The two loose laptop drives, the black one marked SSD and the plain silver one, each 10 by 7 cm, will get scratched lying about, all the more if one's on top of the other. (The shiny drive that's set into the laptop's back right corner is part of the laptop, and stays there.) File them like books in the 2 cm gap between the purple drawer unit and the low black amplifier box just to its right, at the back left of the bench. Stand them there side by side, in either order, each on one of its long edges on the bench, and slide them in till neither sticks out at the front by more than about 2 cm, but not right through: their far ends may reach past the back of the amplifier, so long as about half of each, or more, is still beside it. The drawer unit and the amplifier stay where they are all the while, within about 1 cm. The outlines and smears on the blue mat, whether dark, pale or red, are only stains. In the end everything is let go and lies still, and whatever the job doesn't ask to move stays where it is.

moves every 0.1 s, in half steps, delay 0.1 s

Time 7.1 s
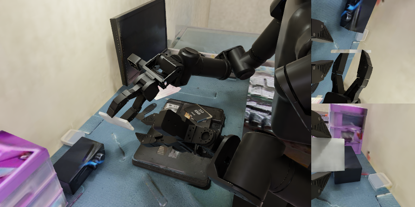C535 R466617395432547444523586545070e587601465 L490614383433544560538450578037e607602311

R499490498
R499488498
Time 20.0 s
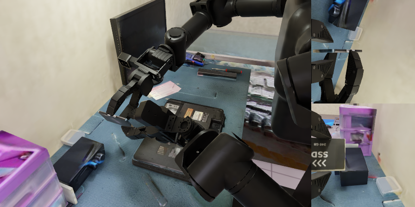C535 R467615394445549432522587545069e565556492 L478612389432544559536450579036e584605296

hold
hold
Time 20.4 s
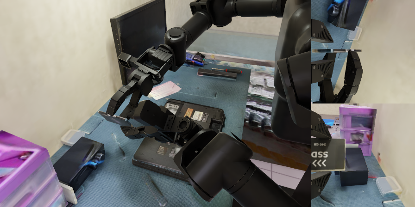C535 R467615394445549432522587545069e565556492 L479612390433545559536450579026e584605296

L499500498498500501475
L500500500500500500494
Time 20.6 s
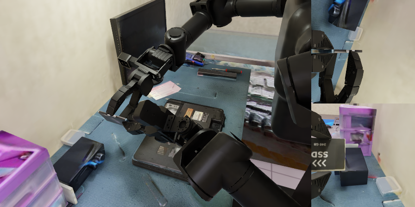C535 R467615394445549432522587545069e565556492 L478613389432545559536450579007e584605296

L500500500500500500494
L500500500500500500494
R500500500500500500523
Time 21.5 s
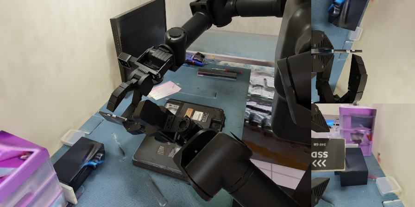C535 R467615394445549432522587545090e565556493 L478612389432545559536450579007e584604295

hold
R508492510 L505508470498500501494
R516484517 L508518440494500502494
R523472534 L506528396482498508494
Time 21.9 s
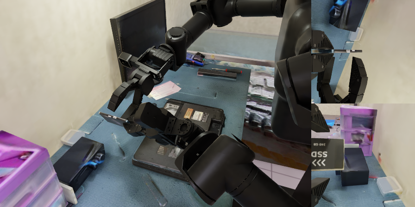C535 R469614396445549432522587545090e566555494 L479614384432545559537452579007e587601291

R528462540 L507530371471496514494
R529460544 L501532361468496516494
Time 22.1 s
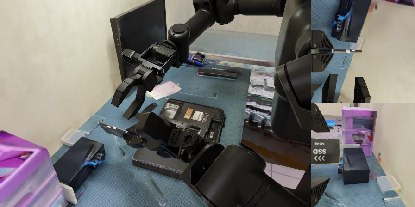C535 R472611399445549432522587544090e570553498 L479617371429546553538462584007e593595285

R530460542 L500534364469498513494
R531460543 L487544365465496515494
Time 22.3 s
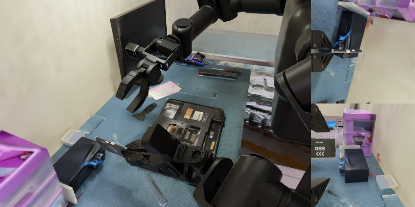C535 R475607403445549432522587544090e574551501 L479620357426548548540474588007e598587280

R531458543e550492531 L478554368462496514494
R526464537e545496525 L472562406470496510494
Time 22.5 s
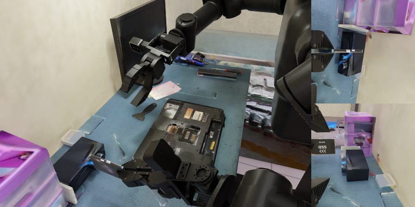C535 R479603408445549432522587545090e579550504 L477625344423550540540489591007e601583277

R521472530 L464564439476498510494e486514504
R517484521 L472552479489500505494e480526510
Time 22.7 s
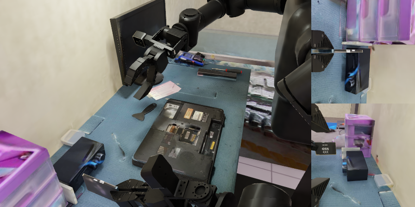C535 R481600410445549432522587544090e583549507 L473632337421550534540499592007e600582276

R510486518 L476534499
R504490509 L485516506
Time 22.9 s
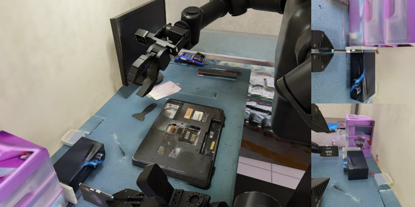C535 R482599412445549432522587544090e584549507 L472635336420550534539500592007e599584277

R500494504 L494504502
hold
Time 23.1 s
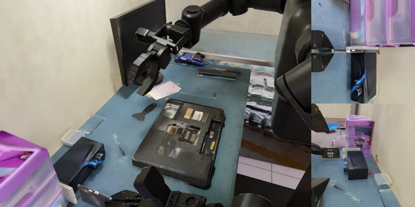C535 R482599412445549432522587544090e585548508 L471636337420550534539500592007e597585277

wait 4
L483504507
L471508514
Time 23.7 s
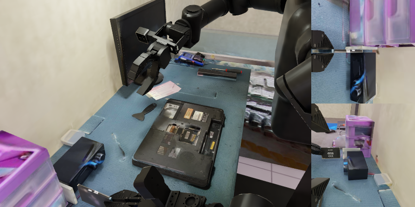C535 R482598413445549432522587544090e585548508 L470636337420550534539500592007e597586277

L463504515
L463502515
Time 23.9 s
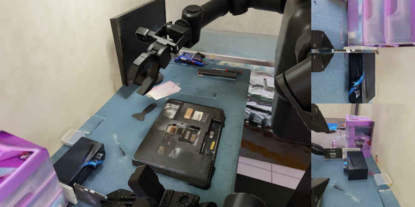C535 R482598413445549432522587544090e585548508 L466637339420550534539500592007e592588278

L460500514
L463500515
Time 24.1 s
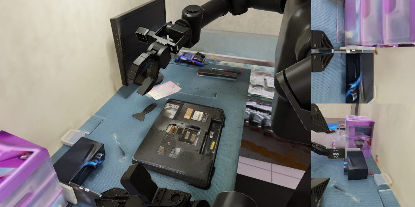C535 R482598413445549432522587544090e585548508 L463637339420550533539500592007e590590278

L461500516
L464500517
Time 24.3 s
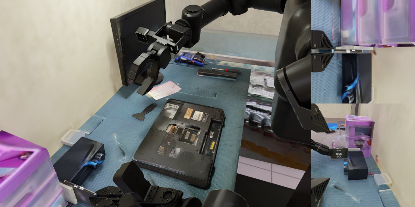C535 R482598413445549432522587544090e585548508 L459637341420550533539500592007e586592279

L469500515
L480500510
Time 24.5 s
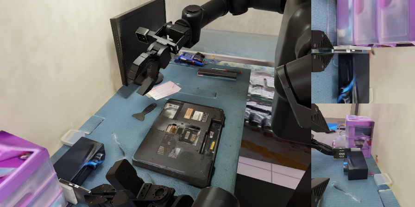C535 R482598413445549432522587544090e585548508 L455637343420550534539500592007e582594280

L483500507
L483502507
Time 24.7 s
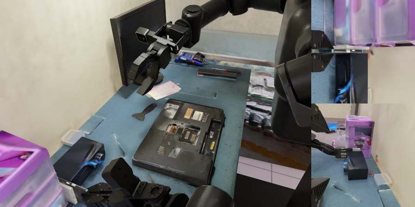C535 R482598413445549432522587544090e585548508 L453638343420550534539500592007e580595280

L486502508
L488502507
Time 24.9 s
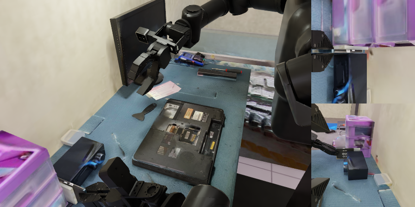C535 R482598413445549432522587544090e585548508 L452638344420550534539500592007e578595281

L490502506
L489502505
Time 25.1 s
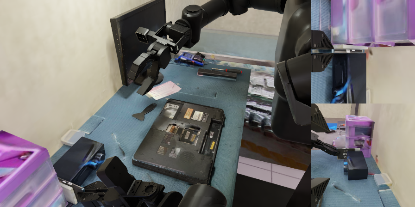C535 R482598413445549432522587544090e585548508 L451638345420550534539500592007e577596281

L489504505
L491502504
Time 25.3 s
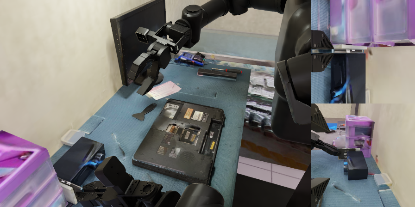C535 R482598413445549432522587544090e585548508 L449638345420550534539500592007e576596282

L497500503
hold
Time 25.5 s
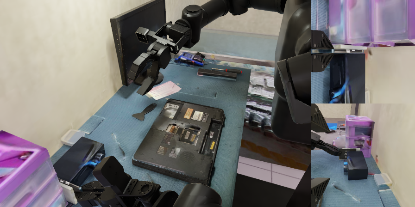C535 R482598413445549432522587544090e585548508 L449638345420550534539500592007e575597282

hold
hold
L501500502500502500514
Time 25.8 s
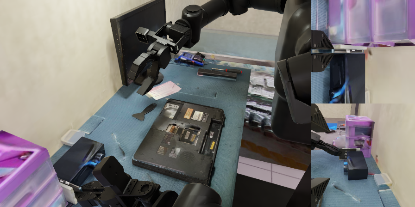C535 R482598413445549432522587544090e585548508 L449638345420550533539500592007e575597282

L501500502500502500513
L500500500500500500511
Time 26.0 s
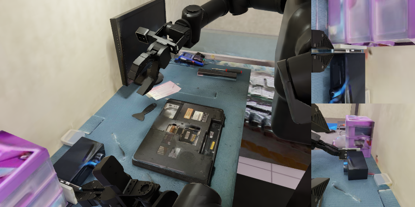C535 R482598413445549432522587544090e585548508 L449638345420550534539500592012e575596282

hold
hold
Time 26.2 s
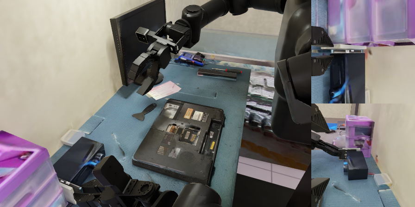C535 R482598413445549432522587544090e585548508 L449638345420550534539500592018e575596282

hold
hold
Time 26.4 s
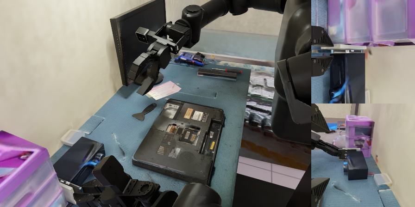C535 R482598413445549432522587544090e585548508 L449638345420550534539500592019e575596282

hold
L509500496
L517500493
L523500488
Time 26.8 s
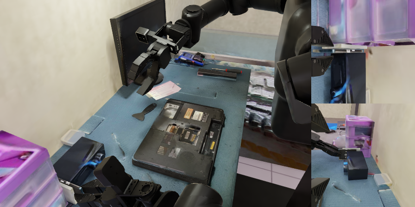C535 R482598413445549432522587544090e585548508 L451638345420550534540500592019e577596281

L525500487
L520500490
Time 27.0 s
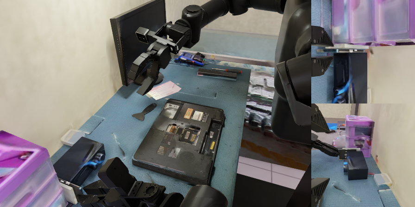C535 R482598413445549432522587544090e585548508 L453638344420550534540500592019e579595281

L512500493
L505498496
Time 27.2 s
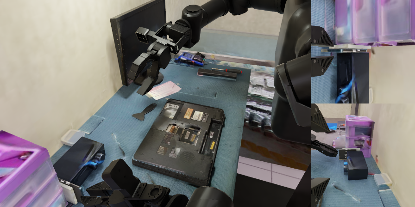C535 R482598413445549432522587544090e585548508 L454639343421550534540500592019e580594280

hold
hold
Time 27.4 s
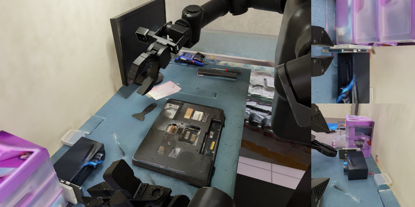C535 R482598413445549432522587544090e585548508 L455639343421550534540500592019e581594280

hold
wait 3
L498518494500500500489
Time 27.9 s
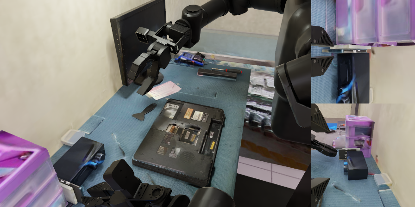C535 R482598413445549432522587544090e585548508 L455638343420550534539500592019e581594280

L497536488500500500489
L501532491499498498493
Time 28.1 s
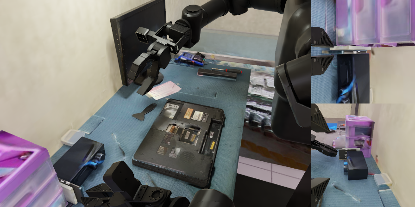C535 R482598413445549432522587544090e585548508 L454640342420549534540501592013e581594280

L500510500
L480500510
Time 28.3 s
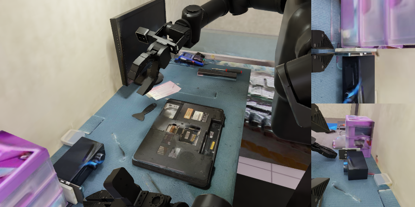C535 R482598413445549432522587544090e585548508 L454643341420550533539501592008e581595281

L468500516
L474500511
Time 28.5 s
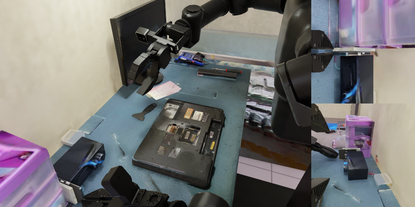C535 R482598413445549432522587544090e585548508 L451643343420550533539501592008e579596282

L479500511
L479504511
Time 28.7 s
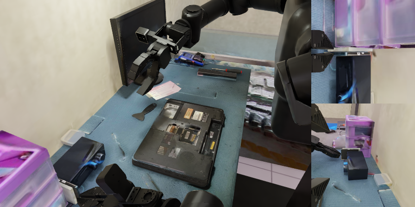C535 R482598413445549432522587544090e585548508 L449643344420550533539501592008e576597283

L479502511
L485502506
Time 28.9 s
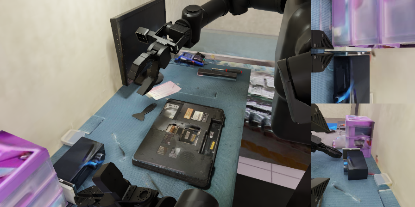C535 R482598413445549432522587544090e585548508 L448643345420550533539501592008e575598283

L487502505
L487502505
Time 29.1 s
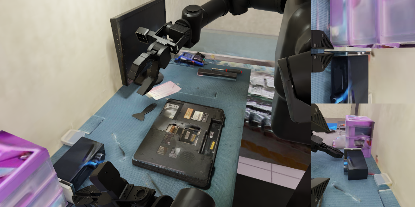C535 R482598413445549432522587544090e585548508 L446643345420550533539501592008e573598284

L488500507
L489502505
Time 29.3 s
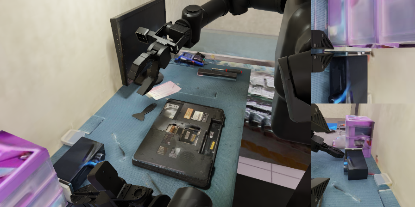C535 R482598413445549432522587544090e585548508 L445642346420550533539501592008e572599284

L489502505
L489502505
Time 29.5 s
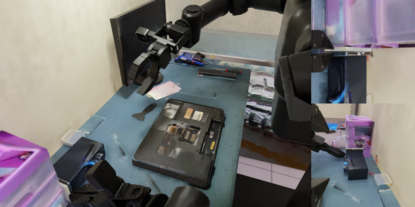C535 R482598413445549432522587544090e585548508 L444643346420550533539501592008e571599285

L493500505
hold
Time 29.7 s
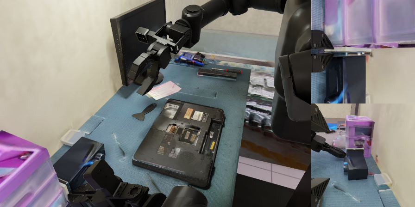C535 R482598413445549432522587544090e585548508 L443642346420550533539501592008e570599285

hold
hold
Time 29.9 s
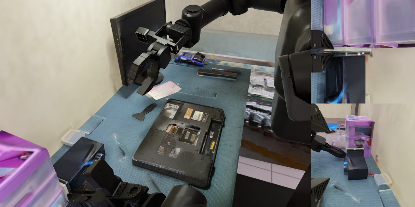C535 R482598413445549432522587544090e585548508 L443642347420550533539500592008e571599285

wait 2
L524498490
L550496479
L579480465500500500540
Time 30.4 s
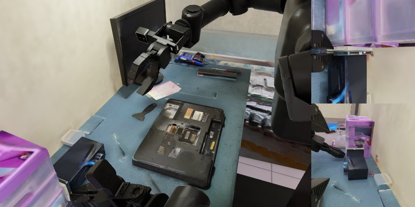C535 R482598413445549432522587544090e585548508 L447642345420550533539501592008e575597283

L597466457500500500540
L586458462500500500540
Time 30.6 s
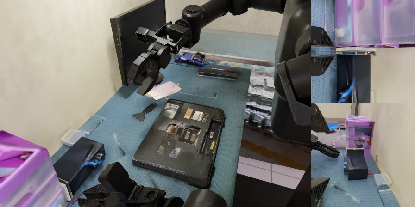C535 R482598413445549432522587544090e585548508 L454640342420550534539501592027e581594280

L569458469500500500540
L545466479500500500540e557472496
